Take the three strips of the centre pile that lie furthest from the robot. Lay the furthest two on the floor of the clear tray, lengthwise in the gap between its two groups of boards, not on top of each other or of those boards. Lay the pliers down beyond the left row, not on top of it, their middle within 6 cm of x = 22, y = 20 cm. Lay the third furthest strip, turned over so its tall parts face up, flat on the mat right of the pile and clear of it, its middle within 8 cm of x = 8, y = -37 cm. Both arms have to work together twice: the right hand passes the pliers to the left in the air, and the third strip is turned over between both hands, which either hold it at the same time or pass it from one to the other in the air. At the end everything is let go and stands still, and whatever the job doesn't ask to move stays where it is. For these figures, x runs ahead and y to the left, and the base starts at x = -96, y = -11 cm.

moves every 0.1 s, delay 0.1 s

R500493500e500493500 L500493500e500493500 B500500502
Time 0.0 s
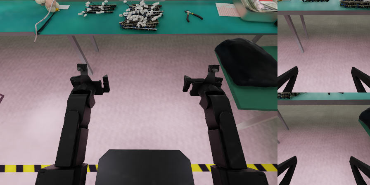C560 R564613338499538593600501501099e575608217 L449612337499538592600501500099e439608217

R499486499e501486499 L502485501e500486501
R499479499e501479499 L502478501e500479501
R499473499e501473499 L501472501e500473501
R500469499e500469499 L501468501e500469501
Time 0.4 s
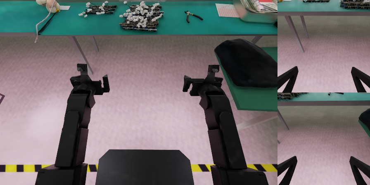C560 R563614337499538593600501501099e575609216 L449612336499538592600501501099e439609216

R500465500e500465500 L501464501e500465501
R500462500e500461499 L501460500e500461500
R499457500e500457499 L501457501e500457499
R500455501e500453499 L501457501e501453499
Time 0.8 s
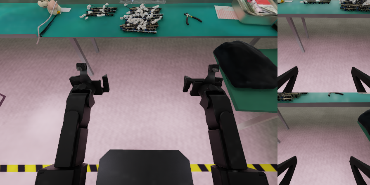C560 R565613337500540592600501500099e576609218 L451611338500539592600501500099e440609219

R501455502e500449499 L501456502e501449499
R500455503e499445499 L500455503e500445499
R500453503e498441498 L501454504e501441499
R499453503e498437497 L501455503e501437497
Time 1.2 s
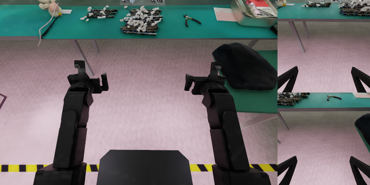C560 R566610336500540592600501499099e576609217 L451608337499540592600501500099e440609219

R499453503e498433496 L503455503e503433496
R499461503e497436495 L502461503e503436494
R497468503e495440494 L502468503e504440494
R498467502e495436493 L502468502e504436492
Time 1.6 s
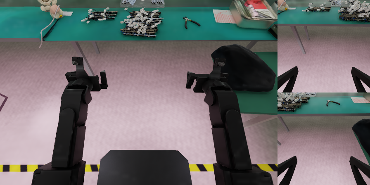C560 R569606332501539592600501499099e579608214 L454604334500538592600501500099e442608216

R498471501e495439493 L502471501e504439492
R498466501e495435493 L502467501e504435492
R498470501e495438493 L502471501e504438492
R498466502e495434493 L502466502e504434492
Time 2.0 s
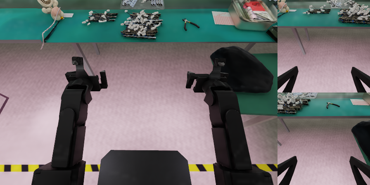C560 R566606335501539592600500498099e576608217 L451604337500539592600501500099e439608219

R498469502e495437493 L502470501e504437492
R498471502e495440493 L502472502e504440492
R498468502e495437493 L502469502e504437492
R498472501e495440493 L502473501e504440492
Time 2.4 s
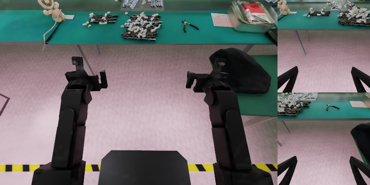C560 R566605335501539592600501498099e576607216 L450603337500538592600501500099e438607219

R498474501e495443493 L502475501e504443492
R498478501e495446493 L502478501e504446492
R498481500e495449493 L502482501e504449493
R499484500e496452493 L502483501e504452494
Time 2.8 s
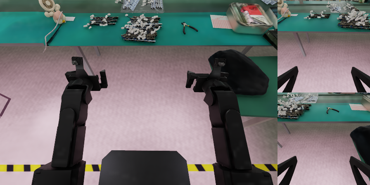C559 R564607336501537593600500499099e574610217 L448606338500537593600501500099e436610219

R499483500e496455494 L502483500e504455494
R499483500e496458495 L502483500e504458494
R499483499e496461495 L501484499e504461494
R499485499e496464495 L501485499e503463494
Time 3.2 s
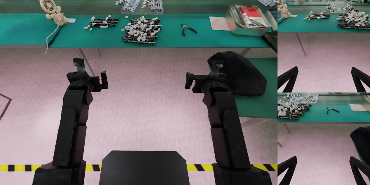C560 R566607337501537593600500499099e576606217 L451605339500537593600501499099e439606219

R499486498e496467495 L500485498e503466495
R500486498e497469495 L500483499e502469496
R500484498e498472496 L500483499e502472497
R500482500e499475498 L500483500e502476498
